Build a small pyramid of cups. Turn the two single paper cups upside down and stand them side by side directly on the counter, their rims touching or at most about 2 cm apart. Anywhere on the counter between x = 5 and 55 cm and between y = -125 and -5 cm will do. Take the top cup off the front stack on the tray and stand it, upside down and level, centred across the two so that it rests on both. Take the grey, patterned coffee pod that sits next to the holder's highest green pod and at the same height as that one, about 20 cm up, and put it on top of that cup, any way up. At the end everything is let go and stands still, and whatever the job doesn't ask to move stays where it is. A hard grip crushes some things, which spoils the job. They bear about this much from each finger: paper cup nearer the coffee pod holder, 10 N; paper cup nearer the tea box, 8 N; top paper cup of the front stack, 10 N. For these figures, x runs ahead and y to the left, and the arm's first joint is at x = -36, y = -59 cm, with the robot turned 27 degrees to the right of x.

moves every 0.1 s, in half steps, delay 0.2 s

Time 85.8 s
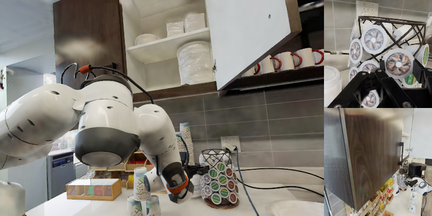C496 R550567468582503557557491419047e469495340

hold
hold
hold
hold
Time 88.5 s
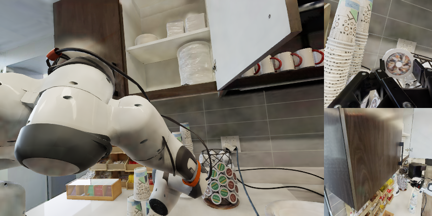C496 R529552460539480590586474456047e461490321

R343412481446392462490
R332428478426394461490
R326442477412400457490
R332462478399414451490
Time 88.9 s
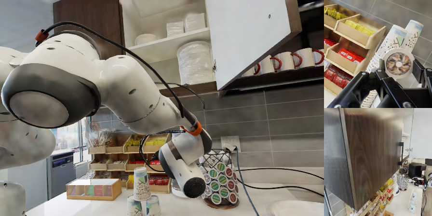C496 R512540457487492599589455509047e455471324

R340474476391424445490
R358492473389440438490
R375506465391452430490
R400520458399464424490
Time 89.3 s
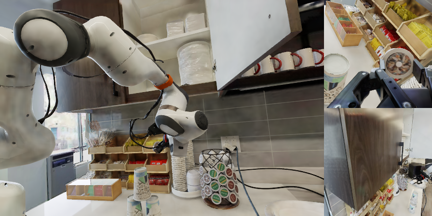C496 R488533457449540576563458565047e439445342

R421532449402474419490
R450540442411482417490
R472540438418486415490e232512666
R494536440427490419490e264532634
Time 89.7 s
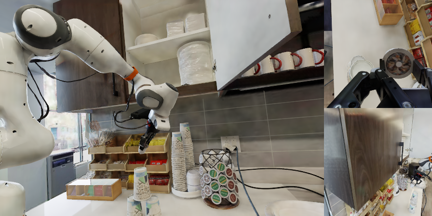C496 R471533459454579542541477588047e411431366

R506530448440492425490
R508528457458494443490
R511534460469494456490
R512538464475492470490
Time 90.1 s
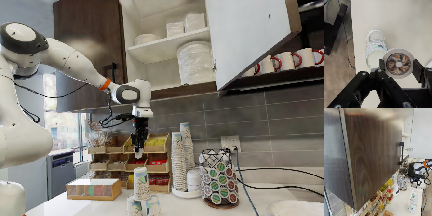C496 R467535456486599510534495594047e380433384

R512538470479492478490
R508534477487492488490
R507530483493492496490
R504528487496490501490
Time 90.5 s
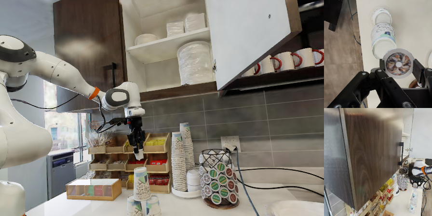C496 R467537453505600498534500594047e365439390

R501528490496490505490
R500528492498490506490
R498528491498490508490
R500526494498490506490
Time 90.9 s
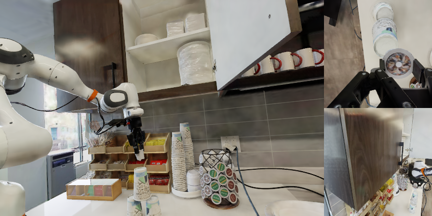C496 R468537452509600497535500594047e363440391

R502518499498490506490
R504510501501492504490
R503504503501496504490
R503498505
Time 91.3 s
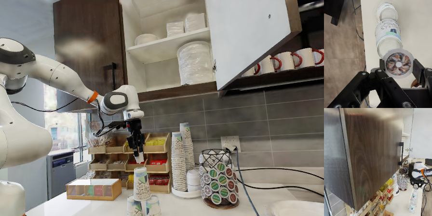C496 R468540451508600495532502595047e364440391

R500496506
R500494506
R500494506
R499496504
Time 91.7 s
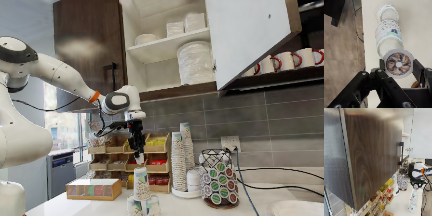C496 R468541450506600496531502595047e366439391

hold
hold
R499498496
R499498496
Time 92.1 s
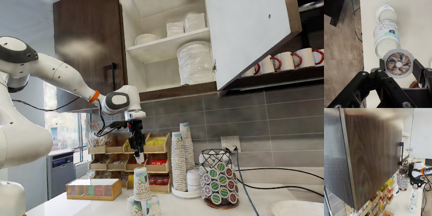C496 R468540452506600496530502595047e366439391

hold
hold
hold
hold
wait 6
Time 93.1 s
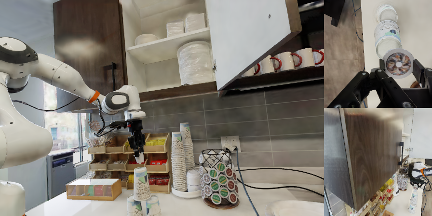C496 R468540451506600495531502595047e366439391

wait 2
R502508494
R501516488
R501524488
R501530490
R500530494
R501530498
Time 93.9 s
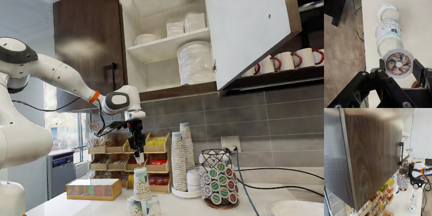C496 R468541450506600495532503595047e366439392

R502526501
R503522503
R503518503
R503518503
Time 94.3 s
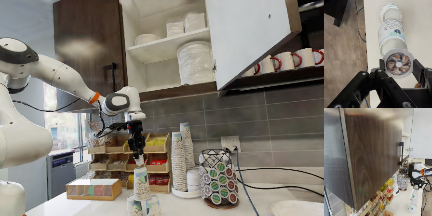C496 R468543449505600494532504595047e366440392

R503516503505496497490
R503516503505496497490
R501516504
R496512505
R496506507
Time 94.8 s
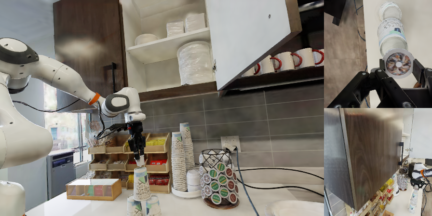C496 R469544449507600494532503595047e366440392

R496502505
R496500505
hold
hold
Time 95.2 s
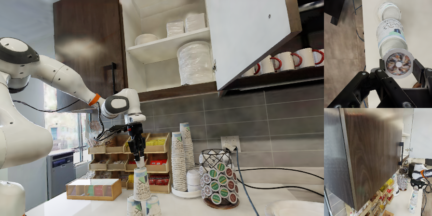C496 R469545449507600495531502595047e366439392

hold
hold
hold
R500498500500502500523
R500498500500502500523
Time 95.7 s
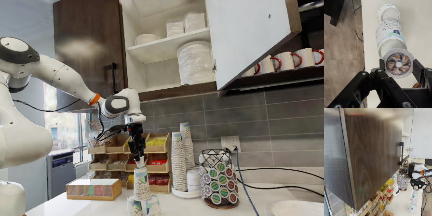C496 R468545450506600496530502595047e367439392

R501498498500502500522
R501498498500502500514
R501498498500502500506
hold
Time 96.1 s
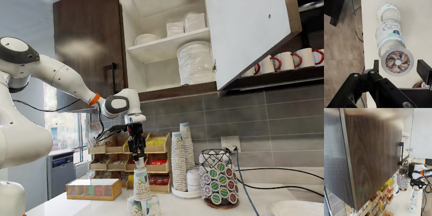C496 R468545450506600496530502595067e367439392

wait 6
R498486499
R498474499
R499448498
R499426498
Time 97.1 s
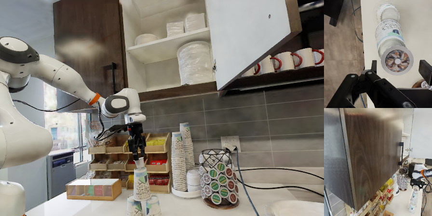C496 R468544450506600497531501595070e366439391

R500410500
R502400499
R501414496492498498500
R502430492492496498500
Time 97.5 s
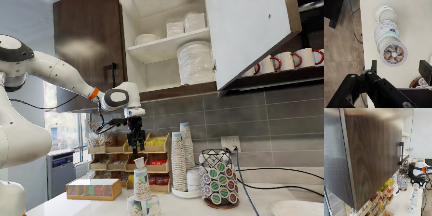C496 R468535450505600499532499595070e364439389

R503456490492498498500
R503474488492498498500
R503486488492498500500
R503492488492498500500
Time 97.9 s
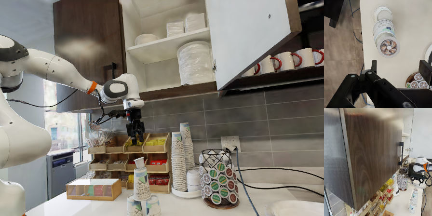C496 R468526451506600499532499595070e362439388

R505492489492498500500
R505492489492498498500
R506492493494498498500
R505494495
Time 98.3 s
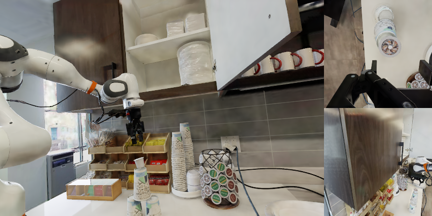C496 R468526450506600498531500595070e362439388

R505496495
R505498497
R505500497
hold
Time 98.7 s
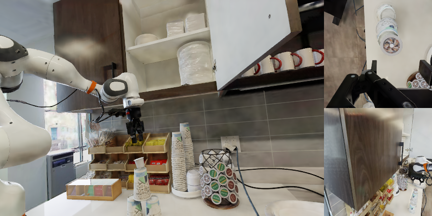C496 R468525450506600496530502595070e362439388

hold
hold
hold
hold
